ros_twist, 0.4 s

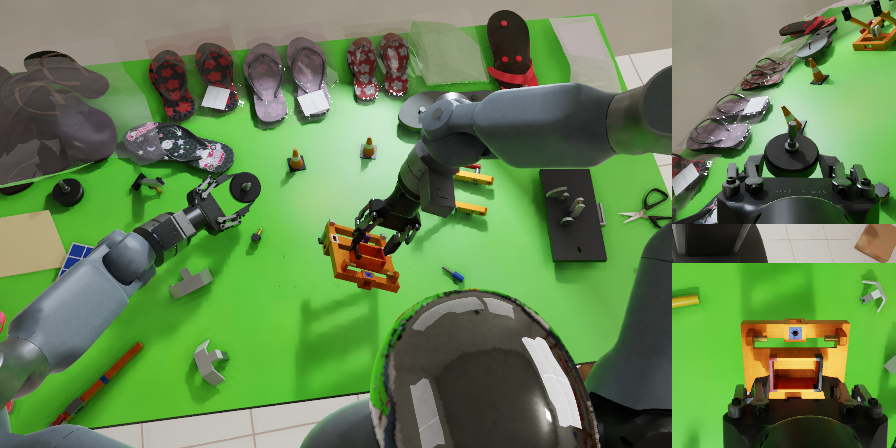R 418 -36 137, -16 44 -89, 26 88 39, 54. L 615 163 74, 59 -66 -46, -80 -40 -46, 60. Camera -38 104 1206, 43 -8 -90, -18 -98 0

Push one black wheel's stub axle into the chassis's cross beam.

right_twist: {linear: {x: 0.010, y: 0.006, z: 0.025}, angular: {x: 0.01, y: 0.46, z: -0.49}}
right_gripper: {position: 0.013}
left_twist: {linear: {x: -0.030, y: -0.063, z: 0.054}, angular: {x: 0.34, y: -0.63, z: 0.03}}
left_gripper: {position: 0.018}
